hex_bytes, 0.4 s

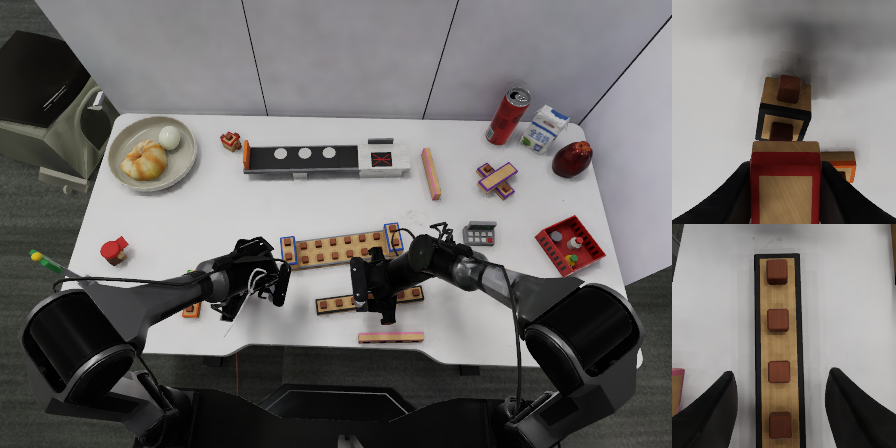R 41 807 215, -49 87 -6, -13 -1 99, 44. L -217 784 228, -43 90 12, -15 6 -99, 31. Camera 859, -1 91 42, 100 1 0

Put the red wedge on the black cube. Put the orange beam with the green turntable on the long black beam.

8008008008008008008BA7D47DF84E8377869B7FFF
